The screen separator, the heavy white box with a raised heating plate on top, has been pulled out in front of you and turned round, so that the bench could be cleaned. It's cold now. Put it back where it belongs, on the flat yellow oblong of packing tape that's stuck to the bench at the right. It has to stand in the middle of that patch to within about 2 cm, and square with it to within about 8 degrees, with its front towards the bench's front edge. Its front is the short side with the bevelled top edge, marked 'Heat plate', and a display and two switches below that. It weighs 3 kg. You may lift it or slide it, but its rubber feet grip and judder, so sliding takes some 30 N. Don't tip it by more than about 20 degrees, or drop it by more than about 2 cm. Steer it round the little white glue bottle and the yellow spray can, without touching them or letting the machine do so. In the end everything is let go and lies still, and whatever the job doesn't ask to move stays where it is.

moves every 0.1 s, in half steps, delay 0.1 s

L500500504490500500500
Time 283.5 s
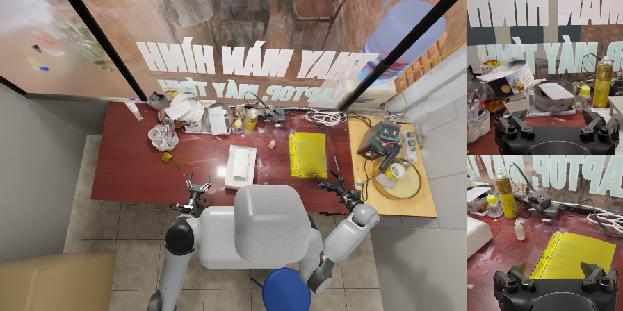C573 R628792316469560574593502537090e594770193 L463790318516527595599500483090e439739165

L498500510482500503500
L498484538482500505500e458542536
L497482556482498503500e453574560
L507474570486500503500
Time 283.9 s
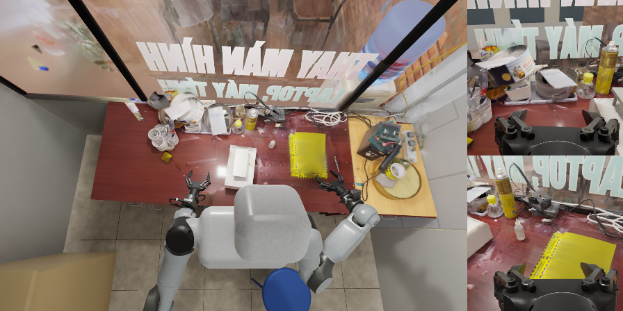C573 R628792316469560574593502537090e594770193 L462791322514541590599500484090e435745170

L512478574486500503500
L513478561492500500500
L523480557492500500500e376538628
L535488558486500503500e287496696
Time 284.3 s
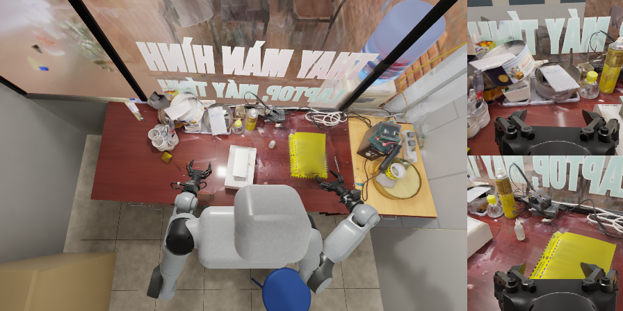C573 R628792316469560574593502537090e594770193 L464788334513550585599499486090e428762189

L534494548486506507500e317478695
L546498538484504509500e381480694
L558496535486502507500
L555494527490504502500
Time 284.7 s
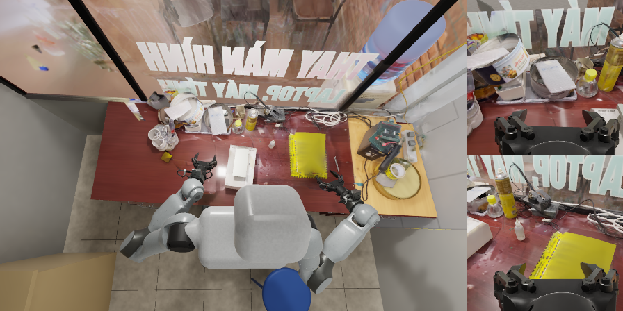C573 R628792316469560574593502537090e594770193 L472788343511560579599499486090e400761225

L555498513488502503500e500506618
L566504503486500503500e520516623
L560500503490502502500
L558504491488502503500
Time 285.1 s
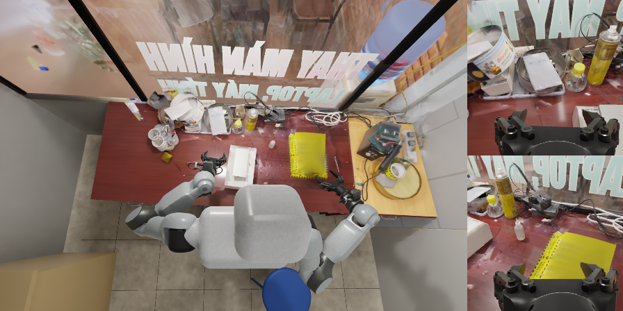C573 R628792316469560574593502537090e594770193 L483788345511568573599500486090e400764251

L561510479484500503500e544518580
L555508481488502501500e482438627
L547508478488502503500e443292731
L543510472486502509500e490254745
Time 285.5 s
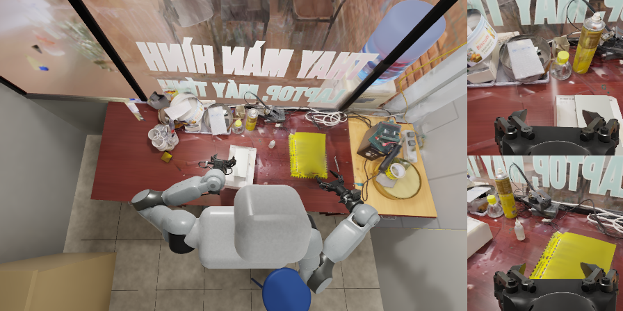C573 R628792316469560574593502537090e594770193 L496790340512575565599496486090e404758273

L531514473488500511500e527306685
L523518469489498513500e555342642
L530518463486502511500
L530512467488502505500
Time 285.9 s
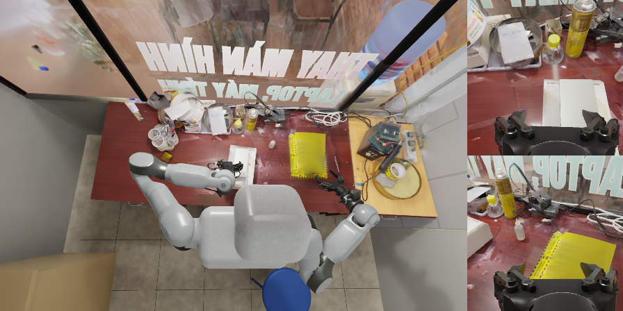C573 R628792316469560574593502537090e594770193 L505793332509582556599499486090e408725306

L526512467490500502500e550456546
L524516461488500503500e552460542
L522514465490502502500
L517510477494500502500
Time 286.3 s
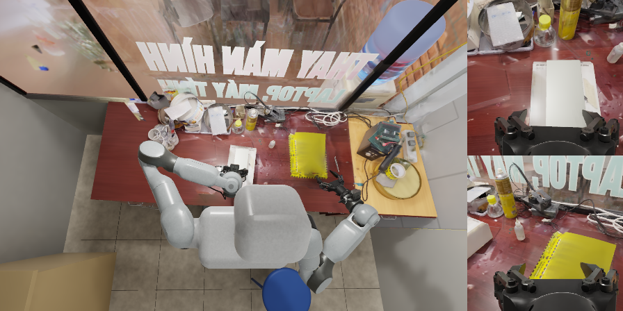C573 R628792316469560574593502537090e594770193 L510796324508587549599499486090e419717316

L511510477492500502500e531472521
L509508480490500502500e529460521
L506504490494500502500
L508506490
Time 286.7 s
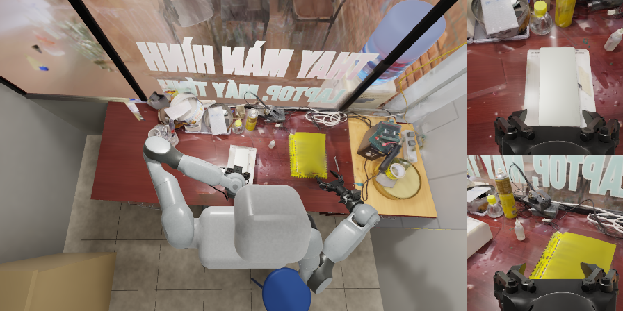C573 R628792316469560574593502537090e594770193 L513798319506590543599500486090e425713320

L507506488496500500500e523464515
L505506486494500502500e527452517
L500500500
L502504494490500502500
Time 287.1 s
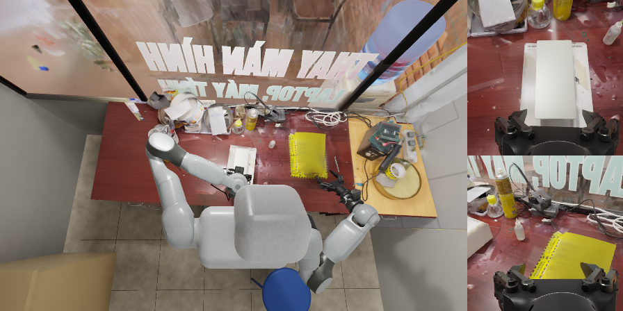C573 R628792316469560574593502537090e594770193 L514799316506591540599500486090e428708322

L504504490480498503500e502466502
L506500502488498501500e504466504
L501496512
hold
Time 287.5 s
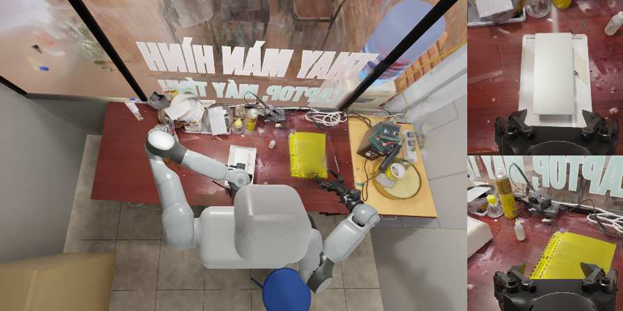C573 R628792316469560574593502537090e594770193 L515800315504595532599500487090e429704322

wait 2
R502500500e504498500
R506498502500496496500e514494499
R512494505500492492500e528488501
R516490507497490488500e544480500
R520488509497486486500e556472501
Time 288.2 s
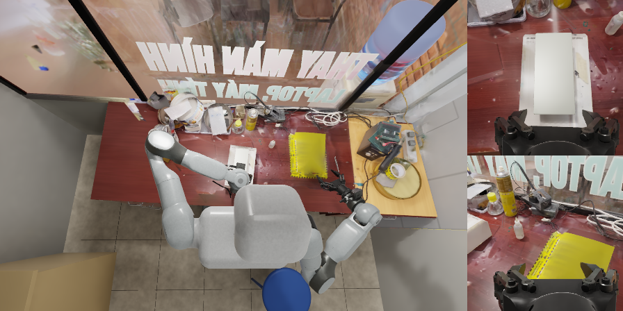C573 R629791316469561573592499540090e598769193 L515800315504595532599500487090e429704323

R525484515497482482500e570464505
R529482519495478478500e581456510
R529478523495474476500e589446516
R525474529495472476500e595436521
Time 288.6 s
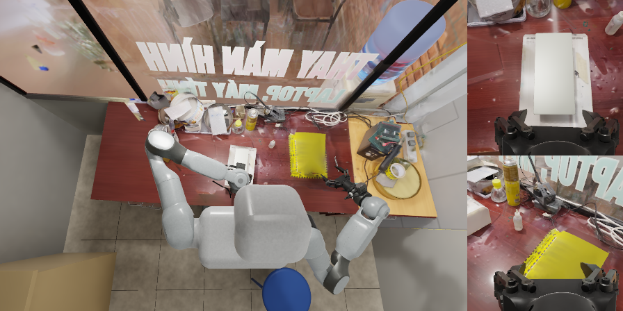C573 R635788320468567567584488552090e612761194 L515800315504595532599500487090e429704322

R524472535495468474500e598428529
R520470541495464472500e600418539
R514468547493462470500e601410551
R507468554493460470500e595402564
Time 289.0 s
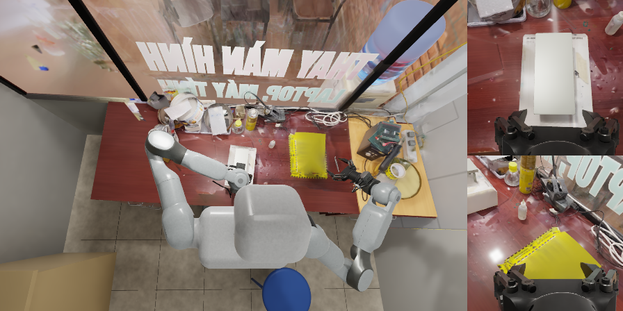C573 R639782327467575557567475570090e630747201 L515800315504595532599500487090e429704322

R495468560493458470500e590396576
R485472567491456470500e580392590
R469474572491452470500e569390607
R457478574491450472500e556390617
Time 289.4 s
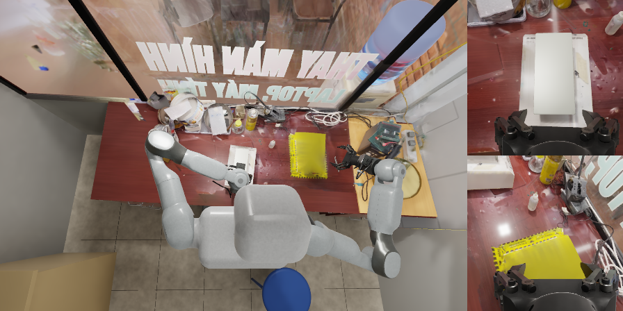C573 R637776339468584544536468588090e647727217 L515800315504595532599500487090e429704322

R442486575489448475500e540392630
R430492575489446477500e525396641
R413498574489446477500e507404648
R399508569489446479500e489414653
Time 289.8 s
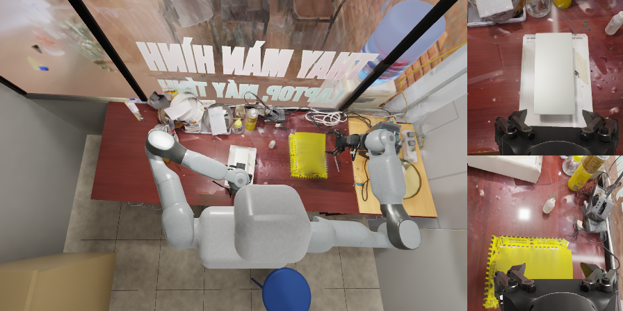C573 R626773354470592527497471596090e654706242 L515800315504595532599500487090e429704322

R383516562487444481500e471422656
R379520556487444483500e453432656
R366528546487444485500e439444653
R359538533487446487500e425458646
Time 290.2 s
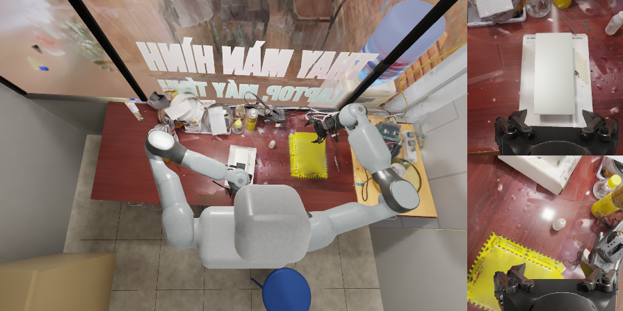C573 R603775366474596508457481588090e648692272 L515800315504595532599500487090e429704322

R353544521486446491500e415468638
R350548509486448491500e404480631
R352552499488450493500e397490617
R351552485488452495500e393498605
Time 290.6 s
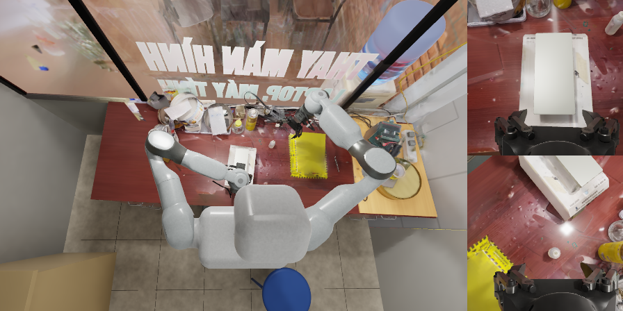C573 R574783369481598491427492567090e631686298 L515800315504595532599500487090e429704322

R359552477488456495500e392504591
R362550469488456497500e392510579
R372548462488460499500e395514567
R384544457488464501500e403516555
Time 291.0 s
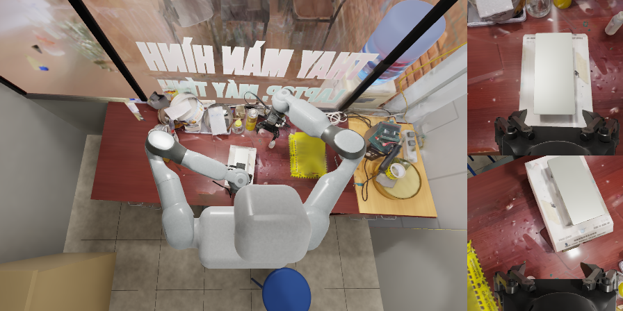C573 R547793365488597478409498542090e611687315 L515800315504595532599500487090e429704322

R398540455490468500500e410518544
R410534456492474500500e420518534
R422528460492478500500e431516527
R440522467494482500500e443514519
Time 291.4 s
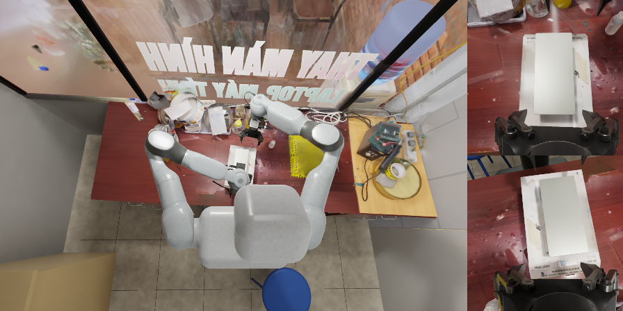C573 R527800356493595470402499522090e595689323 L515800315504595532599500487090e429704322

R459518474496486500500e459512514
R475512485496492500500e474508507
R490506494e486504505
hold
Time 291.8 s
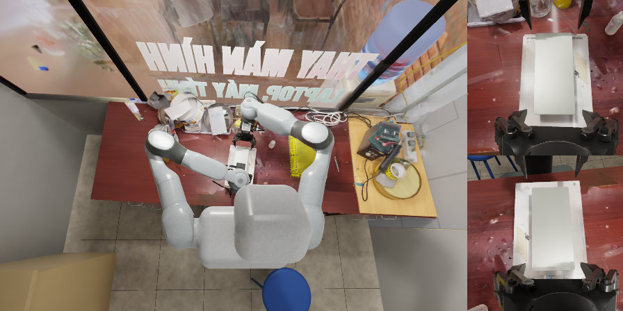C573 R520802352495594466401499514090e588691326 L515800315504595532599500487090e429704322

hold
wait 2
R497526488 L500526510
R495544482 L503548518
R497538480 L499542514
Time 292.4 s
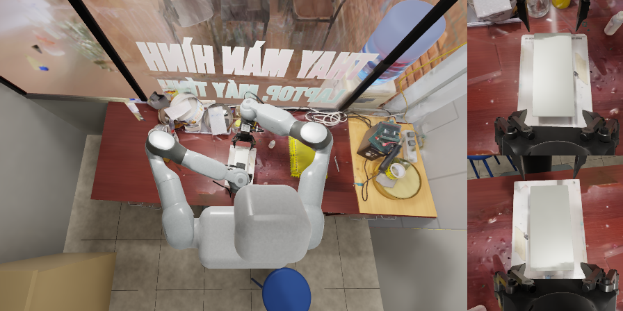C573 R519805352495594467401499514090e587692326 L515803316505595532599500486090e430705323

R499530484 L501532512
R497530488 L503532512e514496505
R499530488 L500532510e514494505
R500524490 L499524512
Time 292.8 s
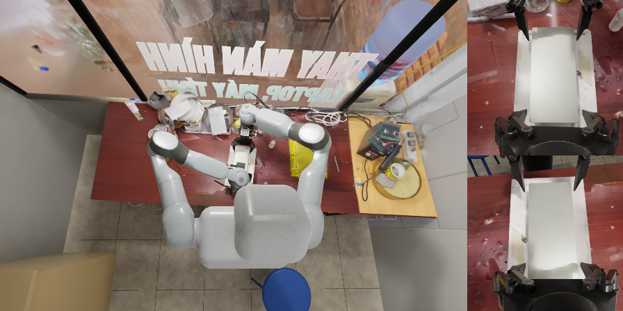C573 R519812349495594466401500514090e587696326 L515810318504595531599500486090e431707323

R500518492 L500520510
R500514492 L500516506
R498512494 L500514506
R498512496 L502512506
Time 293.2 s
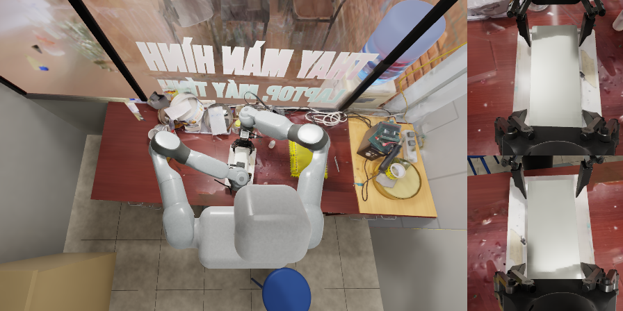C573 R519815347495594466401500514090e587698327 L515814320504595532599500487090e432708323

R500512496 L502510504
R500510498e506516500 L502510504
R500508498e506516500 L500510504
R498506498500500500470 L500508504502500500471
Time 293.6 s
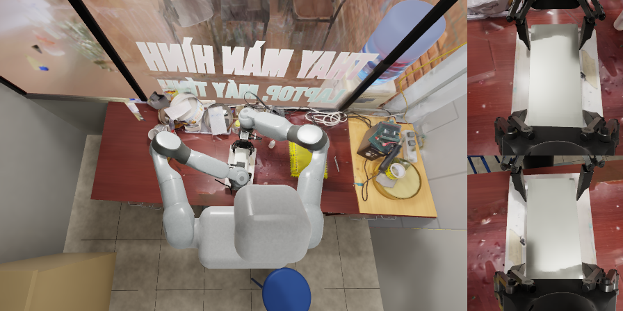C573 R519817347495594466401500513090e587699327 L515816321504595532599500487090e433709323

R500504500500500500470 L500506502502500500471
R500502500500500500479 L502504500500500500480
R500502500502500500482 L500504500500500500483
R500502500502500500482 L500504500500500500483
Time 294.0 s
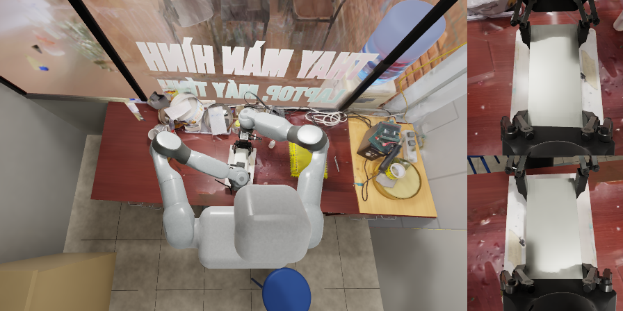C573 R519818346496594466401500513078e587700327 L515816321504595532599500487078e433709323

R500502500500500500482 L500504500500500500483
hold
hold
hold
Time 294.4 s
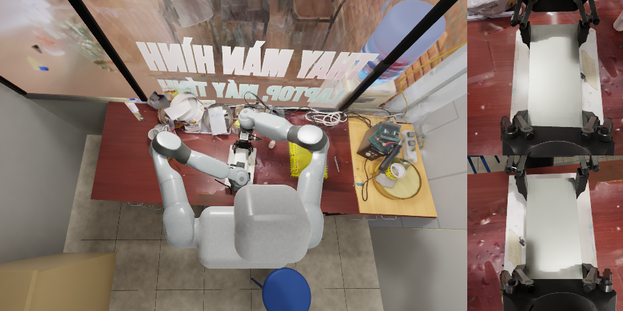C573 R519818346496594466401500513078e587700327 L515816321504595532599500487078e433709323

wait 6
R500496502 L500498502
R500492504 L498494504
R500488504 L498490504
R500484506 L500486506
R500482508 L502482508
R500478510 L502478510
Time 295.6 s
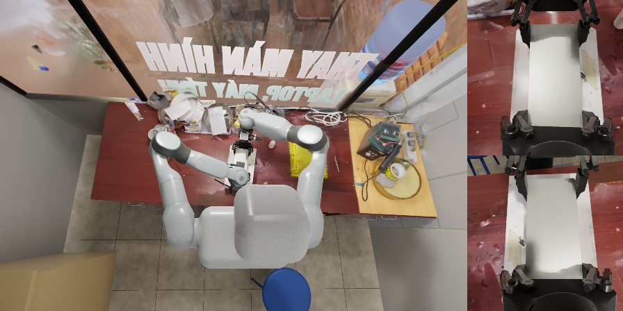C573 R518818346495594465401500514078e587700327 L515816320504595531599500486078e432708323

R501476512 L503476512
R500476510 L502476510
R502476510 L502478510
R502476510 L504478510
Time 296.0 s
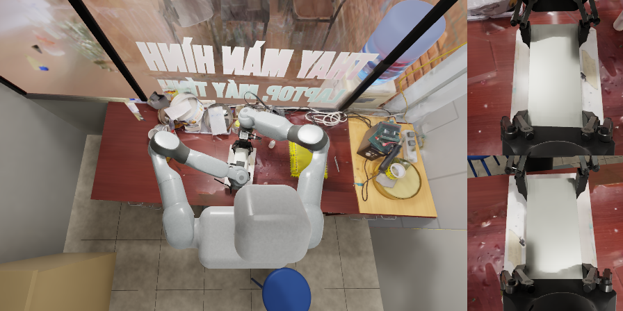C573 R518815346495594465401500513078e587699327 L515813321504595531599500486078e432707323

R504478510 L504478510
R504480508 L504480508
R508484506502502500490 L506484506502502500490
R514486505502504500490 L510486506
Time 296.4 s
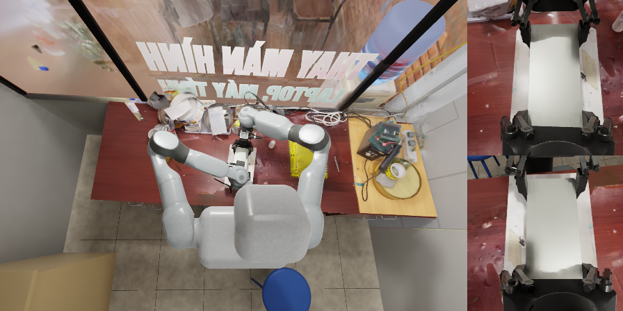C573 R518814346495594465401500514078e588698326 L515812320504595531599500486078e431706323

R520488501502508500490 L514488503504506498490
R526488499502510500490 L518490501504510498490
R534490496502514500490 L524490499504514498490
R540490492502516500490 L526490497504514500490
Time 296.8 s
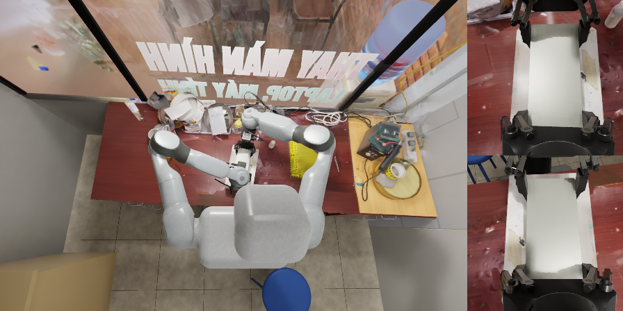C573 R522813344493594466402500520078e593697325 L517811319506595530598500480078e433706324

R544488490502518500490 L530490495502516500490
R548488490502518500490 L532490494502518498490
R548488492502520502490 L534488496504520498490
R548488490502520502490e555476471 L532490496504520498490
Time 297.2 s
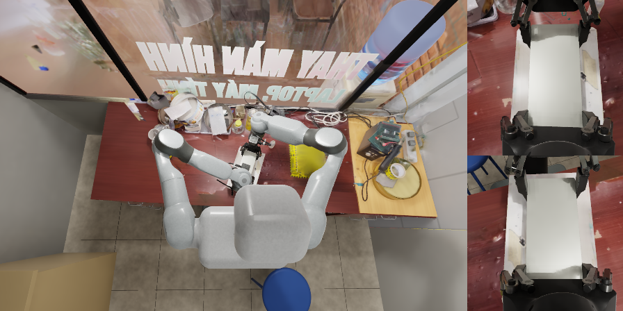C573 R530813340490594467405501532078e603695321 L522811316510595529595500468078e437705325

R548488490502520500490e553476469 L534490496504518498490
R550486492502518500490 L534490498502518498490
R548488492502520502490 L532490500502520500490e512510503
R548488492502520502490 L534490500504520498490e510516502
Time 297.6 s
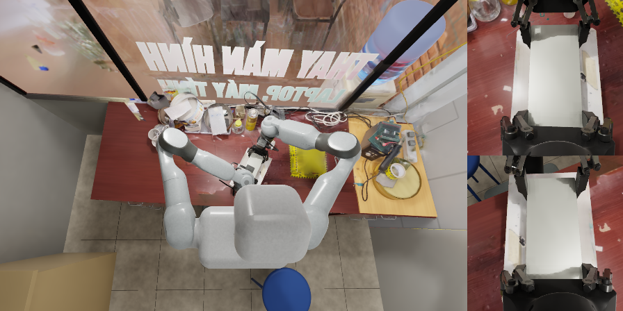C573 R539813336485594469411501545078e614692315 L528811314514595527589500455078e441704326

R548488490500518500490 L536492498502518498490
R548488490500518500490 L534492498502518498490
R546488492502520502490 L532492502502518498490
R544488494502520502490 L532492502502520500490e508520500
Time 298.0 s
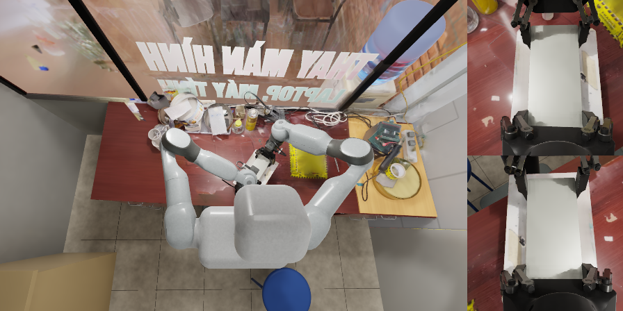C573 R549813333481594471418501557078e624691307 L534811312518595525582499443078e443706326

R544488494502520500490 L534492504502518500490e504530500
R546488494502520500490 L534492504502518498490
R546490494502520502490 L536492506504518498490
R544490496502520502490 L534492506504518498490
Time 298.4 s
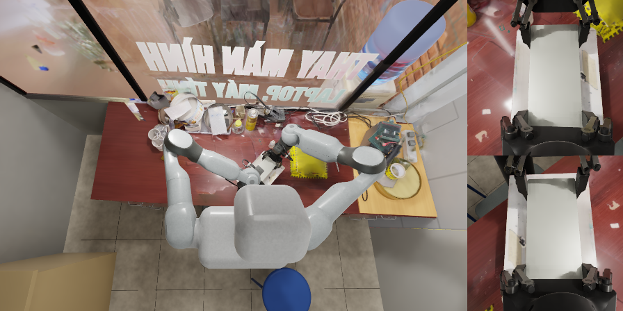C573 R557813330477594474427501569078e633691298 L540811311522595522573500431078e445710327

R544488498502520500490 L535492510502518498490e506520500
R544488500502520500490 L535492512502518498490e506522500
R544490500502518502490 L537492510502518498490
R544490498502518502490 L537492510502518500490
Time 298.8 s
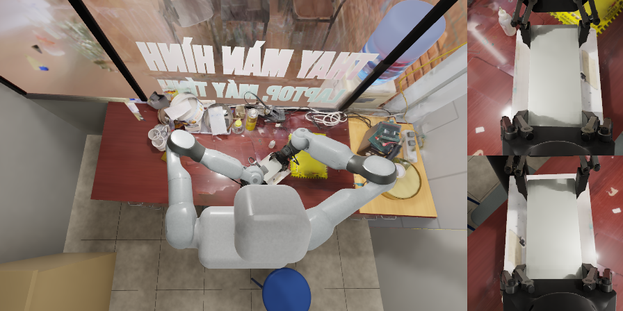C573 R566813327474594478438501578078e640692289 L546811312525595519562499422078e448712327

R542490500502520500490 L535492512502518500490
R542488502504520500490 L535490514502518498490
R538488502504518500490 L533490514502518498490
R536490502502516502490 L533490514502516498490
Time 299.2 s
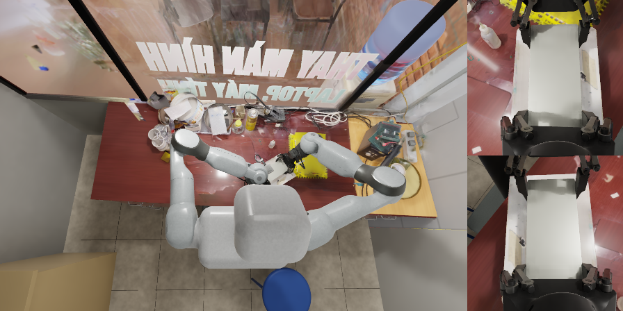C573 R574813325471594482449501586078e646694279 L552811312527595515551499414078e452710328

R530490505502514502490 L529490513502512498490e526470505
R526490507502512500490 L525490513502510498490e528462505
R516490509504508500490 L517492515504508500490
R513490511504506500490 L513492513504504500490
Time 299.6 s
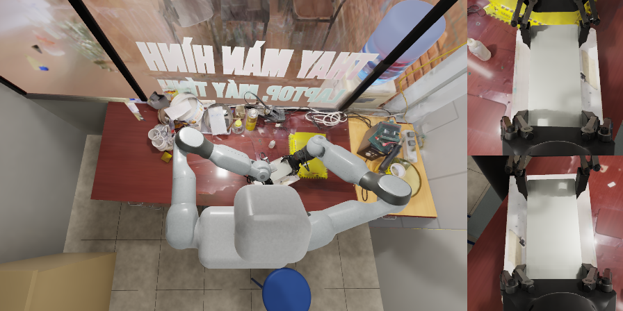C573 R580813324469594484457501590078e649695271 L557811313529595512543499410078e456706328

R506490510 L510492510
R504490510 L508492510e512472501
R502498510 L506498510e512474501
R501504512 L504506510
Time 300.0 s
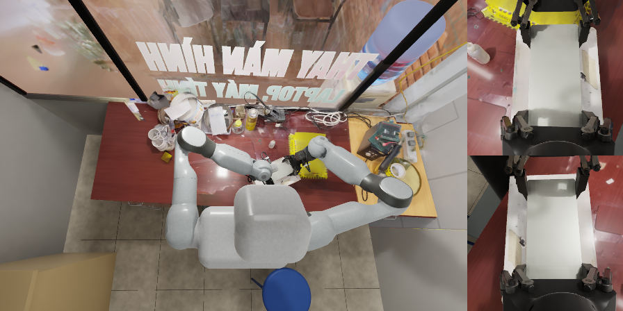C573 R581813324469594485459501591078e650696270 L558811314529595512541499409078e459704328

R500508510 L504510510
R500506508 L504508508
R500504508 L504506506
R500502508 L504504506
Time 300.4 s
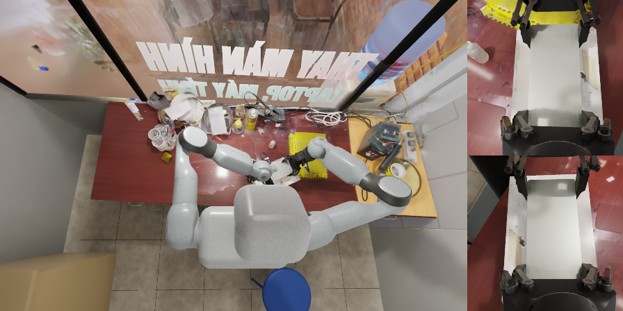C573 R581816324469594485459501591078e650696271 L558814314529595512541499409078e460704328

R500502506502500502514 L504504504502500498514
R500502506502500502512 L504504504502500498512
R498500504502500502509 L502504502502500500510e506496500
R500504498 L502506496e508496500
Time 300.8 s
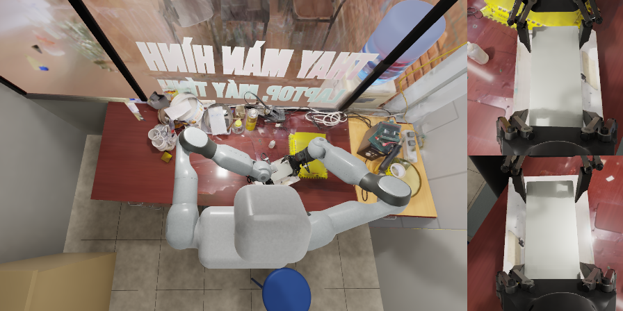C573 R581817325469594486459500591087e650696271 L558815314529595513541500409088e460705328

hold
hold
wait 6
R500502500 L500502502500500496500
R500502498 L500502502502500494500
